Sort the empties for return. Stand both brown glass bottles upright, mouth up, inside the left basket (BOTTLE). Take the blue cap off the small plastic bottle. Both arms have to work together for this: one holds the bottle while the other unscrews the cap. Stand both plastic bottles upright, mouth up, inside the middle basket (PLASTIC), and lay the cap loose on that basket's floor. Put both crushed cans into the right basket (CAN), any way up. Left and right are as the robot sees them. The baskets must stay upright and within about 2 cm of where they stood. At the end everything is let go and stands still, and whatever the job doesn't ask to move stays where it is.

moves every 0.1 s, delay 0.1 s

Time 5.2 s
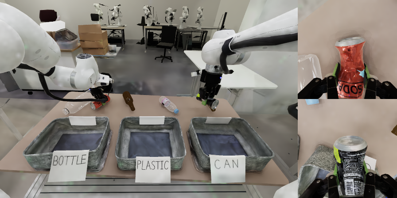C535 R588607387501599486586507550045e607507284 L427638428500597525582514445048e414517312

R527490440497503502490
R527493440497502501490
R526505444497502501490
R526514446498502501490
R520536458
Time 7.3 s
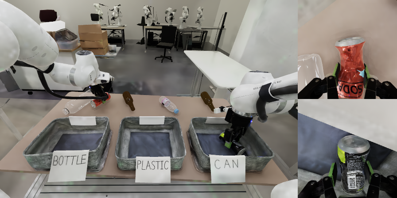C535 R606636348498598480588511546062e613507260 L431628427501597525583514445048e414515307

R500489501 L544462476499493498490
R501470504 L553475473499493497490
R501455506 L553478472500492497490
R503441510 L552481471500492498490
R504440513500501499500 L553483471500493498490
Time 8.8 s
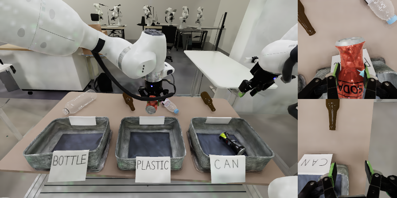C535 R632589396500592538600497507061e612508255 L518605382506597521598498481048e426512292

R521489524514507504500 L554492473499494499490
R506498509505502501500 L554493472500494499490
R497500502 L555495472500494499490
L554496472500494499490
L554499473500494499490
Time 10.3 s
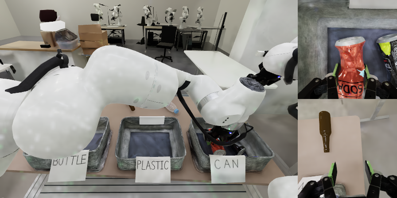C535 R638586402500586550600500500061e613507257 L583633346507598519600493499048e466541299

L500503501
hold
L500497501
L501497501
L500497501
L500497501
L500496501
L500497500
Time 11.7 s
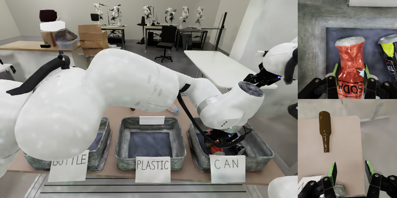C535 R638586402500586550600500500061e613507257 L583634346507598520600493499048e466542299

L500499500500500500515
L500500500500500500510
L499494500
L499488499
L495467499
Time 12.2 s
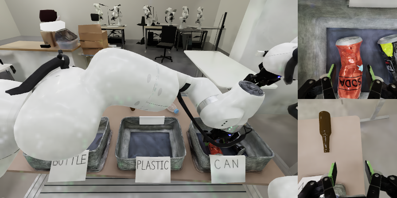C535 R638586402500586550600500500061e613507257 L583631346508598520600492499063e464539299

L493452499
L480447507500499500500
L470454516500498501500
R498502501 L458476529500496501500
R496504502 L453489536501495502500
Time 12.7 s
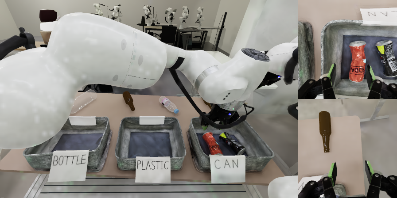C535 R638587402500587550600500500061e613507259 L571608353505597522600494503063e455529297

R479522508 L450503538502494502500
R463539514 L451506536502494501500
R455550517 L450508535502495501500
R460547517 L450508535502495501500
R465541514 L449508534503495501500
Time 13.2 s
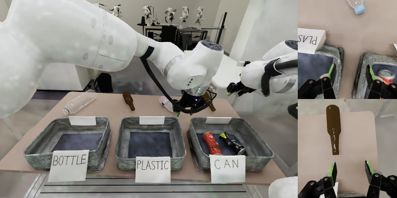C535 R621605408500587549600499500061e612506270 L543610374499597525599497515063e443521298

R463541514 L449508532503495501500
R478526509 L447506531503495501500
R493510504 L447505531502496501500
R504496499 L446505531503496501500
R501497498 L446505530503495501500
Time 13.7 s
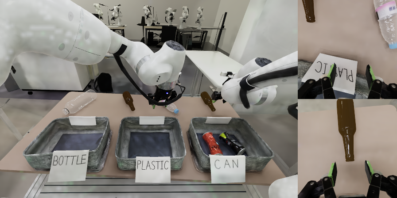C535 R611617412500587550600500500061e609506283 L514613392493595530597499525063e433515298

L445505530503495501500
L445504530503495501500
L446504529504494501500
L448504527504494502500
L470502516502497501500
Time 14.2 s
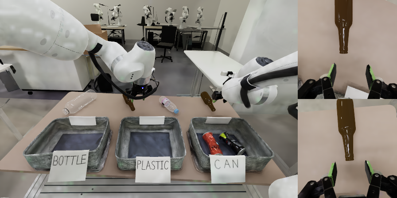C535 R611617412500587550600500500061e609506282 L485615408486593534593501536063e426513298

L489500507
L502500498
hold
hold
hold
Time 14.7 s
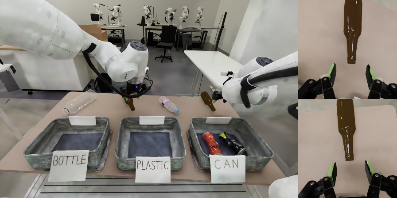C535 R611617412500587550600500500061e609506284 L482615410486593535593500536063e425513299

hold
R499503502 L500504501500500500495
R498506503 L499507503500500500495
R498524513 L497525510501500500495
R498539523 L495541515
R499542527 L494546517
R500533523 L496538516
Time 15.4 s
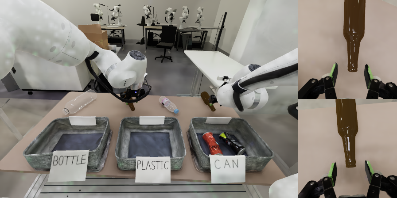C535 R611631419500587550600499500061e609508295 L479630414486593535593500536057e428516303

R500519515 L497522512
R499515511 L499518509
R499511508 L500511506
R499507506 L500507505
R499502503500500500460 L500502503500500500460
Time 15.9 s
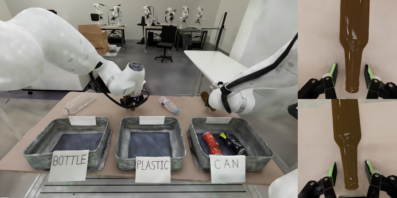C535 R610638424500587550600499500061e608512307 L478638418486593535593500537057e431520309

R500501502500500500460 L500501502500500500460
R500501501500500500460 L501501501500500500460
R500501501500500500460 L501501501500500500460
R500501501500500501462 L501501501500500500464
R500501501500500501468 L501501501500500500468
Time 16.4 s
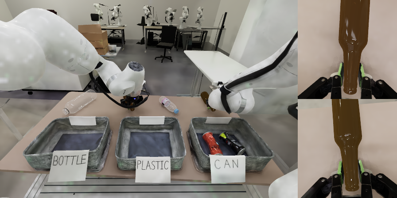C535 R610638424500586550600500500032e608512308 L478638418486593535593500537032e431520310

R500501501500500500468 L501501500500500500468
R499501501500500500468 L500501500500500500468
hold
hold
hold
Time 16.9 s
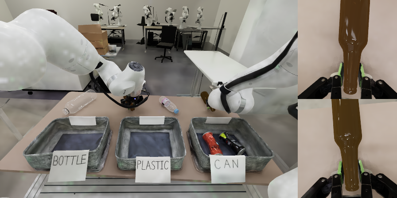C535 R611638424500586550600500500032e608513308 L478638418486593535593500537032e431520310

hold
hold
L500494500
L500487500
L497465497
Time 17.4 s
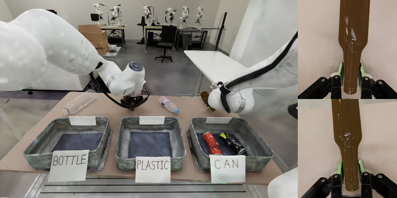C535 R610638424500586550600500500032e609513308 L478638418486593535593500537032e429519307

L494445494
L486435485495499494490
L480439478491497489490
L472447471487496484490
L469449467486496484490
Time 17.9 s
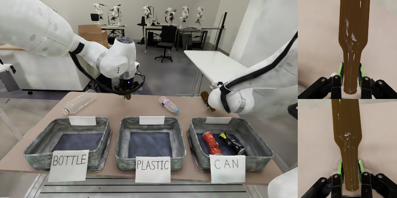C535 R610638424500586550600500500032e609513308 L470609411498597524590492542032e418511295

L469454461484496482490
L466456462483496482490
L463461460482496482490
L464463459481495482490
L463465458480495483490
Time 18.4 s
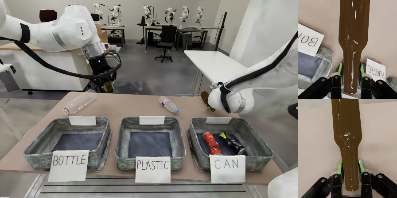C535 R610638424500586550600500500032e609513308 L452587390529595494580479556031e403506281

L461467458480496483490
L460470457479496483490
L460472457478496483490
L459478456476497484490
L458482456475498485490
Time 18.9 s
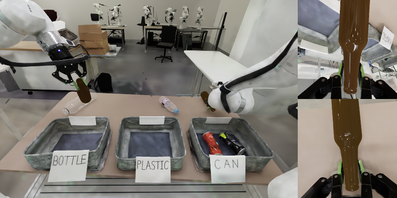C535 R610638424500586550600500500032e609513308 L430573367557572462568484571031e397506278

L458496457475498485490
L459505458475499486490
L468528467481500489490
L476545476487501492490
L488554485494501497490
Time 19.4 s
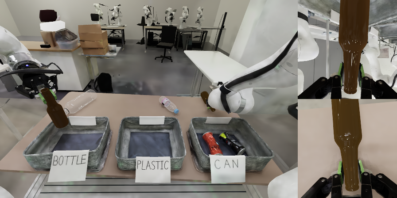C535 R610638424500586550600500500032e609513308 L411584348570539441564500577031e396508289

L493551491
L497535497
L498524497
L499512500
L500506500
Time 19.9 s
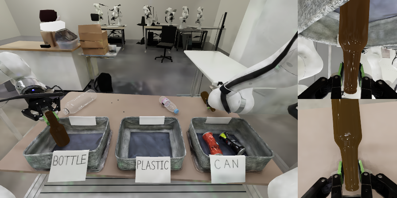C535 R610638424500586550600500500032e609513308 L409603346571538440564501576031e398511299

hold
hold
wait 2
R500493500 L500501500501500500524
R500487499 L500501500501500500524
R491469496499500500490 L500501500501500500524
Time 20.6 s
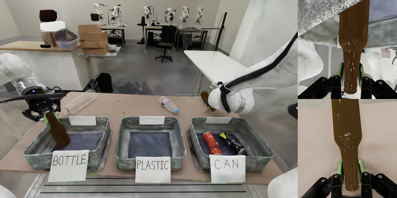C535 R610637424500587550600500500032e608511305 L409603346571538441564500576038e399511300

R482456492498500501490 L501498499500500499518
R465452484494502505490 L496492503500500499509
R457458479490504509490 L492488507
R449466478488504510490 L483484518504501500500
R445468480488504510490 L477485526509502500500
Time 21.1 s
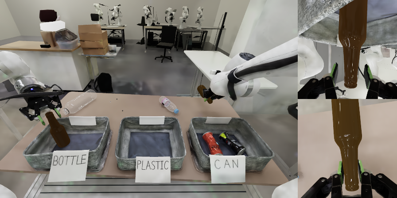C535 R591616416492592538599511496032e608507289 L406600349571539442564497576056e398510298

R447472478488504509490 L475496534527506501500
R446473477488504509490 L478509536543510501500
R446475477488505508490 L482516533546513505500
R446476477488505508490 L485518529543515506500
R446476477487504507490 L482520533541518510500
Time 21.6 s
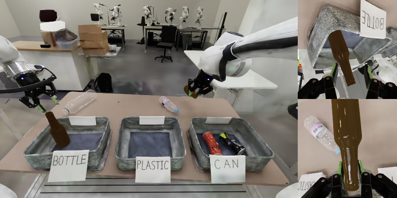C535 R562603403479596518596524484032e606506283 L394602369559575470579456543056e396508288

R446476477487504507490 L482519535539519512500
R446477478487505507490 L481515534537522516505
R445479478487505507490 L481515533535523518505
R446479477486504506490 L484514528533525523505
R446477478486504505490 L485512524532527525500
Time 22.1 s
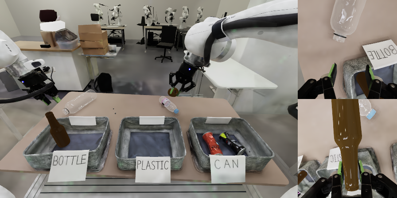C535 R532592390466594496590531470032e602506286 L383610388527596512594476477061e393507272

R446478477486505505490 L492507512521518518500
R446479476486505505490 L496504503510507509500
R446479476485504505490 L497500501503503504500
R446479476485504504490
R446479476484504504490
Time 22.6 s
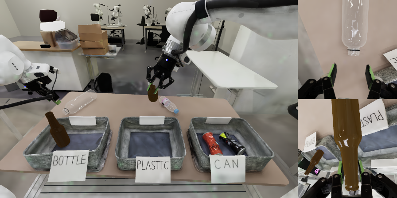C535 R502581376456586473584529455032e596509294 L381612391513595528590501457061e392507264

R446480475484504503490
R446481475484503503490
R446482475484503502490
R444485474484503502490
R444486474484503502490
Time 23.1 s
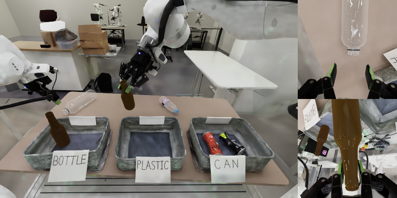C535 R472572361450571451580518443032e586515305 L381612391513595528591501457061e392507264

R444492473483503502490
R445496473483502501490
R447509474485502501490
R449519476487501500490
R460538482492501500490
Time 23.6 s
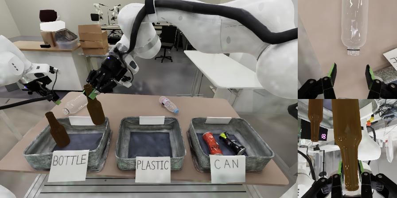C535 R443574346446553434578502437032e574525315 L381612391513595528590501457061e392507264

R469549487496501500490
R483551493
R491547495
R497535500
R499526500
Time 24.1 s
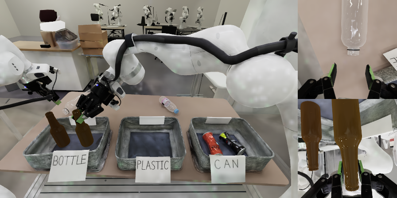C535 R434600342446550433578500437032e566534320 L381612391513595528590501457061e392507264

R499513500
R500507500
hold
hold
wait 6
R501502500501500499524 L501504501
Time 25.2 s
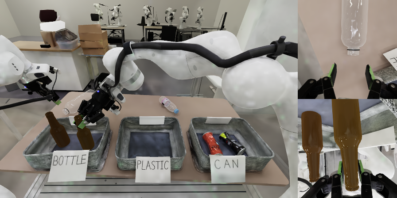C535 R434603342445550433577500437032e565535321 L381612391513595528590501457061e392507266

R501501500500500499524 L501507502
R501501500500500500524 L505526507
R500498499500500501517 L508542512
R502493503500500500507 L508548514
R506489506 L505540514
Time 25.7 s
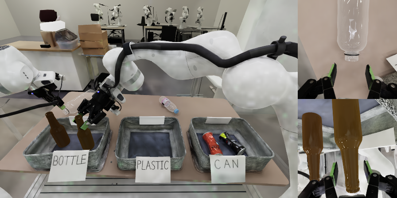C535 R434603342445551433577500436056e566535321 L384627394512595528590501457061e394507274

R519484518500499500500 L503525510
R529483527501499500500 L502519508
R543491537509495501500 L501512505
R548500539517492502500 L500508504
R550507538521490502500 L500502502500499499460
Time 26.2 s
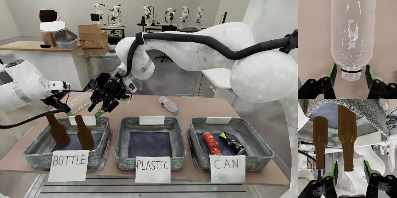C535 R451598358448559438581510442056e572531321 L385636397513595528590501457061e398507287

R549509537521489502500 L500500502500499499460
R550511537521488500500 L500501501499500500460
R549511537521488500500 L500501500499500500460
R549511536520487500505 L500501501500500500460
R549512537520486499505 L499501501500500500463
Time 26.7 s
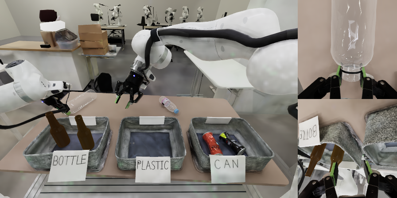C535 R477603379459579455591530470057e580525319 L386636398513595528591500458036e398507287

R549512538520485498507 L500501501500500500463
R548511538520485498500 L500501500500500500463
R548510537519484497507
R549510537518483495500
R549510538518483494506
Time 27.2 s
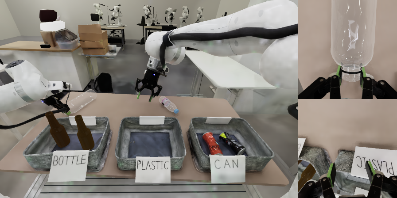C535 R504609400474594477595529510068e586521317 L385636398513595528591500458036e399507288

R549509539518483494500
R550510538517482493508
R550509538516481491505
R548509539515483491506
R547508538513485491500
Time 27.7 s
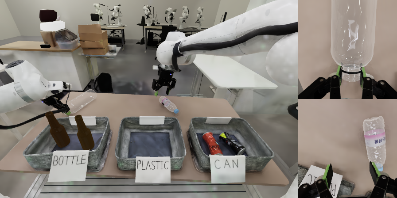C535 R530614421492600502588507547076e589520317 L385636398513595528591500458036e399507288

R529505522507492495500
R511502508
R498500500
hold
hold
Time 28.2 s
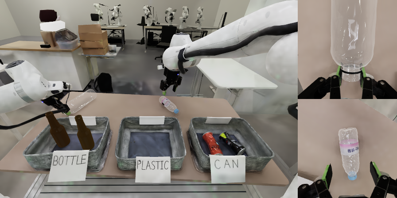C535 R538615427496600508585499553078e590520318 L386636398513595528591500458036e398507286

hold
R499504500 L500493500
R499508500 L500486500
R498526502 L510469497499499499490
R498541502 L518456493498497497490
R498546503 L534450486494492492490
R498539503 L543453482490488487490
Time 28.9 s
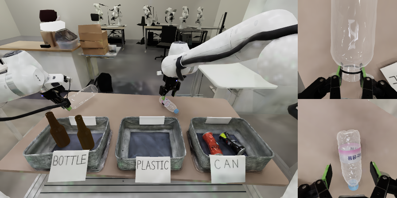C535 R537631428495600507584500553078e589523322 L394621394518595525593492464036e395507275

R499524503 L549457482489487486490
R499518502 L549459483488487486490
R500511501 L549461481487487487490
R500507500 L550460482487487487490
R500502500500499500460 L550461482487487488490
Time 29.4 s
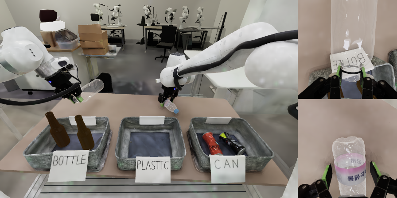C535 R537639429495600507584500554078e588527326 L422601384538592509592463492036e392507263

R501500500500499500460 L551462481486487488490
R501500500500500500460 L550463481484488489490
R500500500500500500460 L550463481484488489490
R499500500500500500460 L551464481483488490490
R499500500500500500460 L551465480482488490490
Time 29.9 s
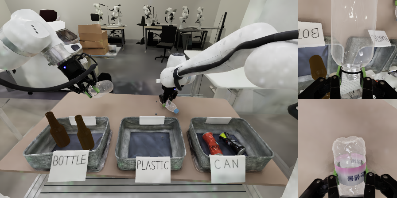C535 R537639429495600507584500554045e588527326 L450583373556582494580447527036e393507261

R500500500500500500460 L552465480481489491490
R500500500500500500460 L551465481481490491490
L552468481480491492490
L553468480479490493490
L554470480478491493490
